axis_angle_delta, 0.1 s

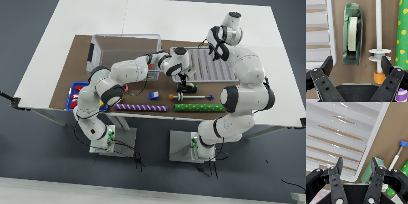R 556 -397 248, 0 1 -100, -91 -41 0, 59. L 384 -208 149, 1 -25 -97, -100 -6 1, 87. Camera -240 -4 1171, 39 2 -92, 7 -100 1

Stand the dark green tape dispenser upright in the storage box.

right position: 0.0 0.0 0.0; gripper: 5.9
left position: 1.6 -3.3 -2.9; rotation: -0.15 -0.16 -0.98 2.7; gripper: 8.8
